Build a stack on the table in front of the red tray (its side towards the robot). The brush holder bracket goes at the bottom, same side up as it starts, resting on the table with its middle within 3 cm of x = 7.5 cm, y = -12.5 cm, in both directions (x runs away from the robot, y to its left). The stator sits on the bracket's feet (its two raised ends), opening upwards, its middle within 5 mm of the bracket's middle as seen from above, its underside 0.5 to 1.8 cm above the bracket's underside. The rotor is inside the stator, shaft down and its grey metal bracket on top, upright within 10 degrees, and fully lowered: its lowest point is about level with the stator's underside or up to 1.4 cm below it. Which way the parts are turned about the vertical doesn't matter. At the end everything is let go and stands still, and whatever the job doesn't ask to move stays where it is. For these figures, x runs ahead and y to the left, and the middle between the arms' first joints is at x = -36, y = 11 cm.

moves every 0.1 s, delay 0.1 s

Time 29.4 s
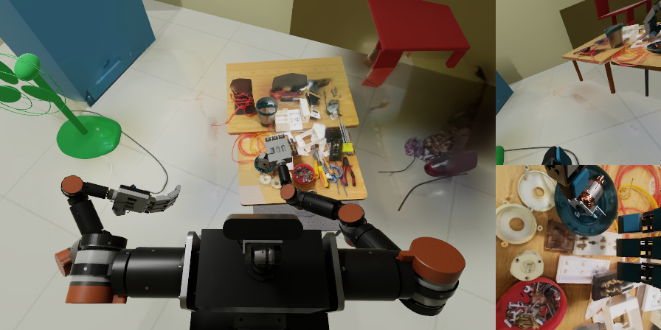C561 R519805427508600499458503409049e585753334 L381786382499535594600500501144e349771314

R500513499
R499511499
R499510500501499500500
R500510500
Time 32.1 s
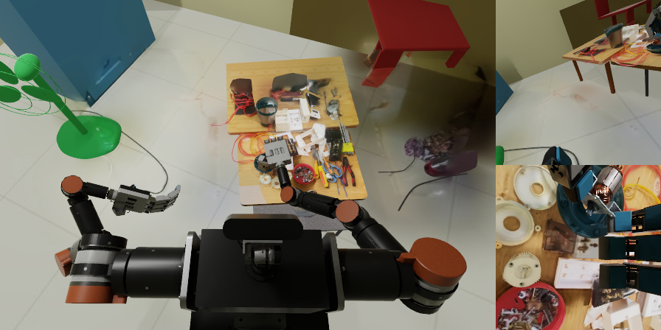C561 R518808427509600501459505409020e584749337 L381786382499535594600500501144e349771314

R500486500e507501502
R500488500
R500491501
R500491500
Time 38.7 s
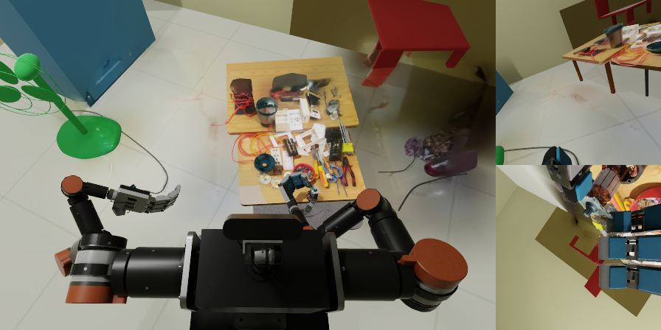C561 R564798383591487540541504409020e603746345 L381786382499535594600500501144e349771314

R500502500
R500503500
R500503500
R500502500
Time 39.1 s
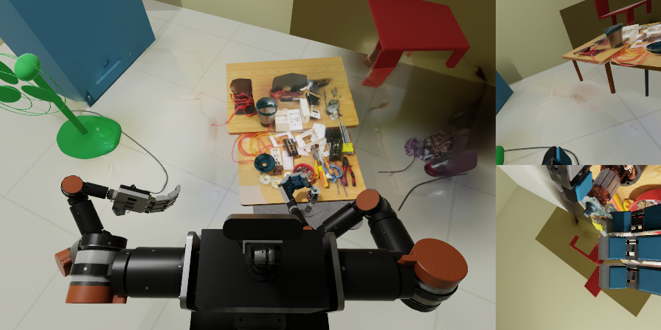C561 R564799383591486540541503409020e603746345 L381786382499535594600500501144e349771314

R500502500
R500502500
R500502500
R499502500
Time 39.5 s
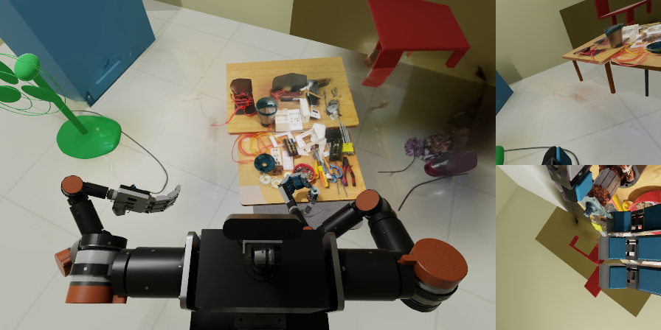C561 R564800383591486540541503409020e603746345 L381786382499535594600500501144e349771314

hold
hold
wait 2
R500502500
R500503500
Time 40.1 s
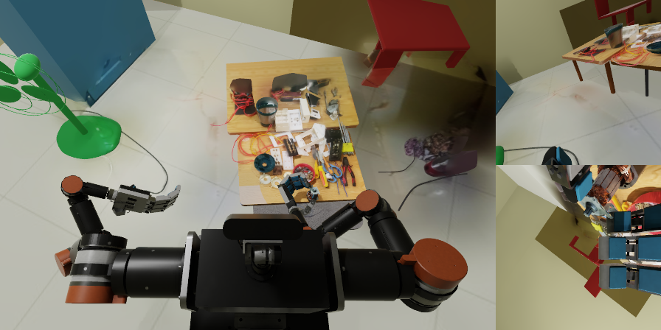C561 R564801383591486540541503409020e603746345 L381786382499535594600500501144e349771314

R500502500
R500502500
hold
R500502500
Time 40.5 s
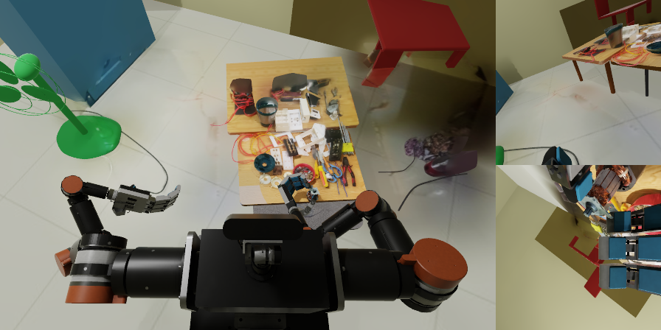C561 R564802383591486540541503409020e603747344 L381786382499535594600500501144e349771314

R500503500
R500502500
R500502500
R500502500
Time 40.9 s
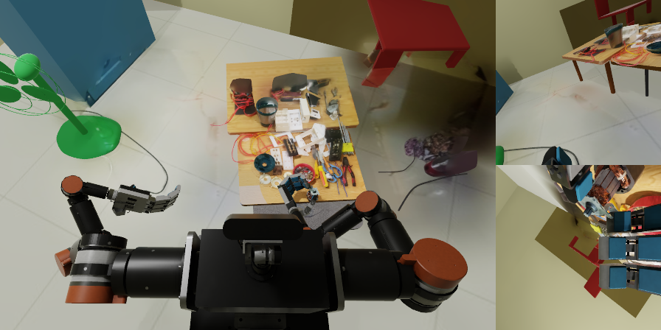C561 R564803383591486540541503409020e603747344 L381786382499535594600500501144e349771314

R499502500
R499502500
R500502500
R500503500
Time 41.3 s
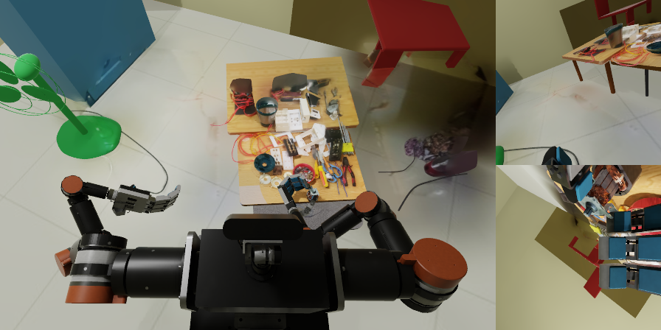C561 R564804383591486540541503409020e602748344 L381786382499535594600500501144e349771314

hold
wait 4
R500501500
R500503500
R500504500
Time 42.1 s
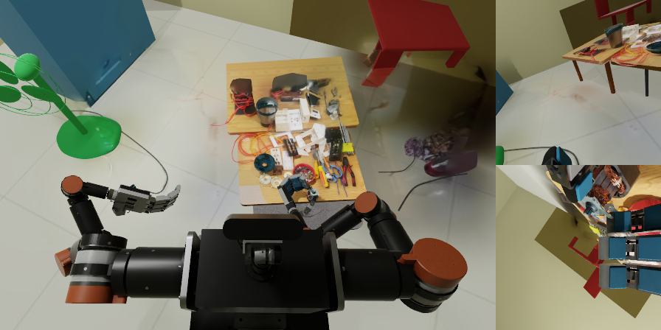C561 R564805384591486540541503409020e602748344 L381786382499535594600500501144e349771314

R500503500
R500503500
R500503500
R500502500
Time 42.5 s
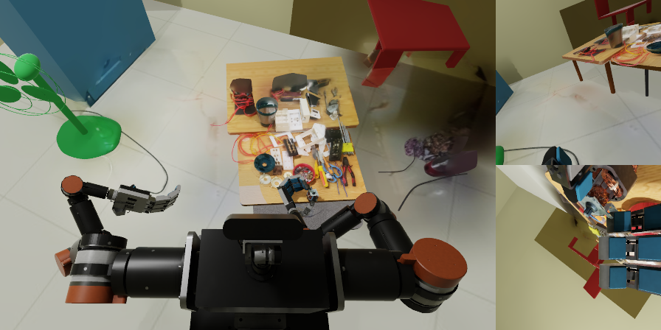C561 R564806384591486540541503409020e602749343 L381786382499535594600500501144e349771314

R500502500
R500503500
R500503500
R500502500
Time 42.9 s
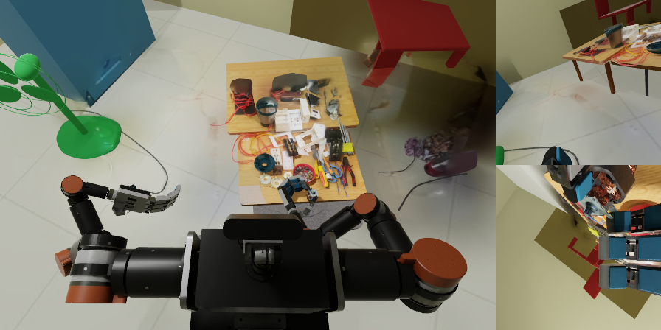C561 R564807384591486540541503409020e602749343 L381786382499535594600500501144e349771314

R500502500
R500503500
R500503500
R500502500
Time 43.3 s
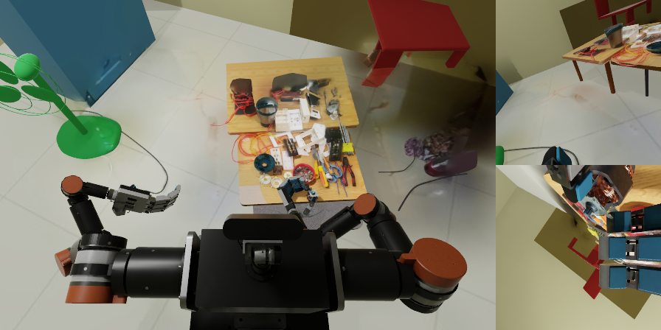C561 R564808384591486540541503409020e602750343 L381786382499535594600500501144e349771314

R500502500
hold
hold
hold
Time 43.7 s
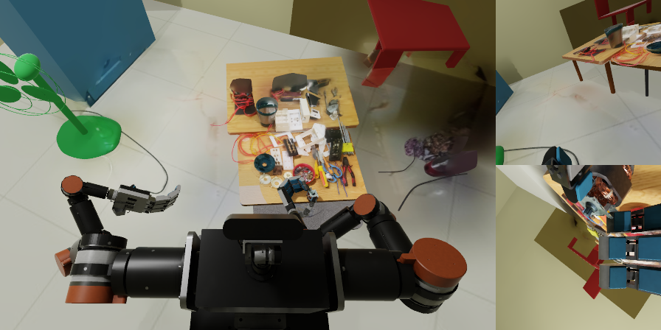C561 R564809384590486540541503409020e602750342 L381786382499535594600500501144e349771314

hold
R500500500500500501526
R500500500500500501526
R501500500500500500509
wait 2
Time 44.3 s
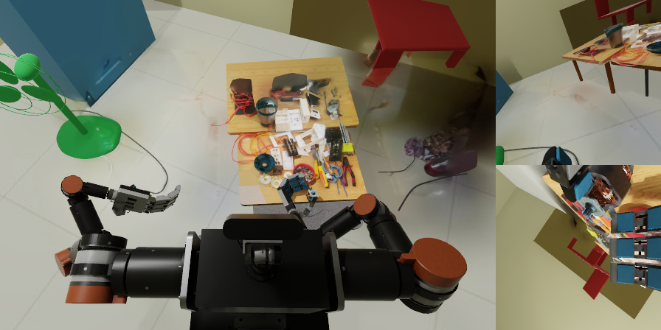C561 R564809384591486540541504409040e602750342 L381786382499535594600500501144e349771314

hold
R497498497
R494496494
R491496494
R489495495499499501500
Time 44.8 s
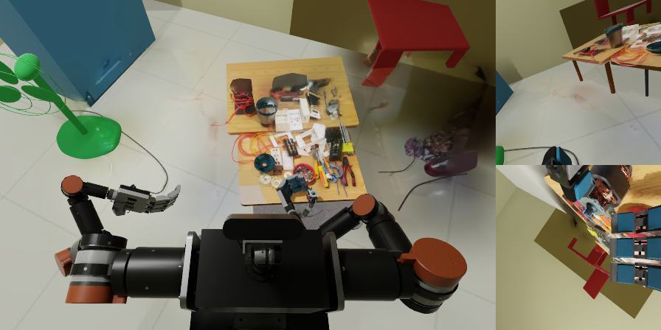C561 R562808382591486540541504409041e600750342 L381786382499535594600500501144e349771314

R489495495
R491495496499500501500
R494497497
R494495497499500504500
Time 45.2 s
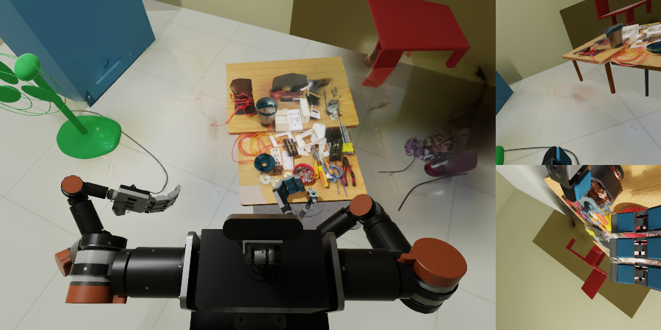C561 R558806380590488541541503409041e598749342 L381786382499535594600500501144e349771314

R491492497497500507500
R490491497497500507500
R491492497497500506500
R492492497496500507500
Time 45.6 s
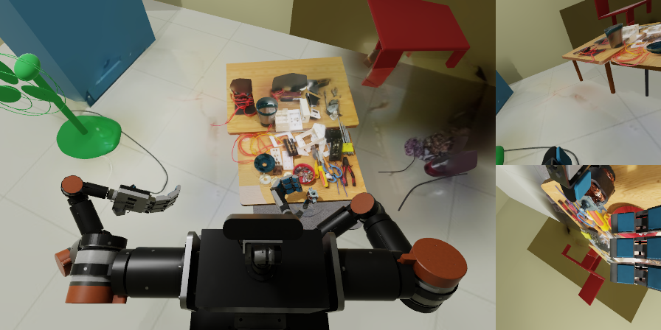C561 R554803379591498541541503409041e599748343 L381786382499535594600500501144e349771314

R491491497496500509500
R491490497496500509500
R495493499498500505500
R499498500e503506497
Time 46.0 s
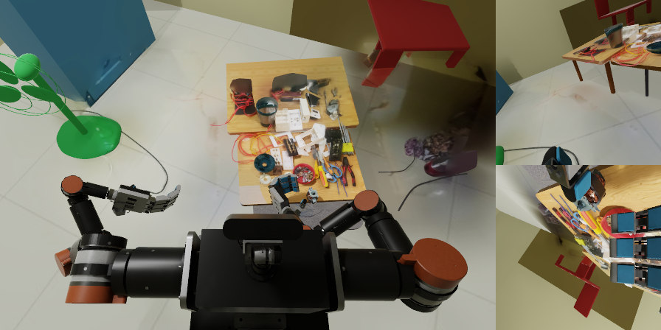C561 R550799377591511541541503409041e601746344 L381786382499535594600500501144e349771314

Re502507496
hold
hold
hold
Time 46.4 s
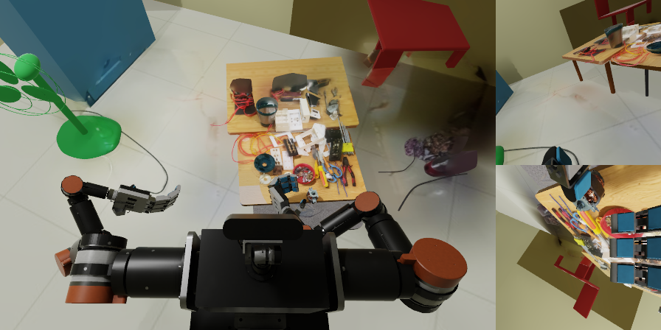C561 R550799377590512541541503409041e602748343 L381786382499535594600500501144e349771314

hold
hold
hold
hold
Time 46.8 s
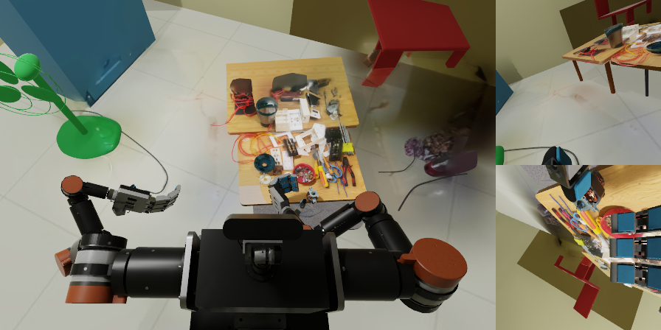C561 R550799377590512541541503409041e602748343 L381786382499535594600500501144e349771314

hold
hold
hold
hold
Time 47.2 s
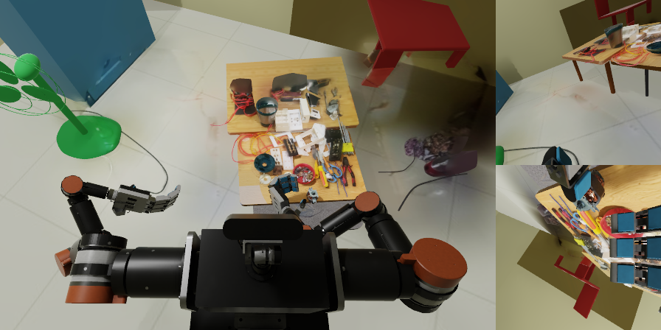C561 R550799377590512541541503409041e602748343 L381786382499535594600500501144e349771314

hold
hold
hold
hold
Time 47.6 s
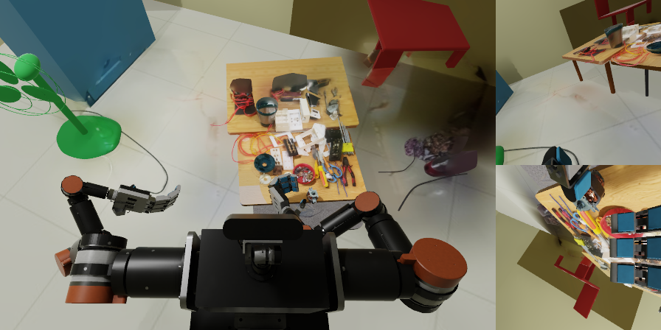C561 R550799377590512541541503409041e602748343 L381786382499535594600500501144e349771314

done
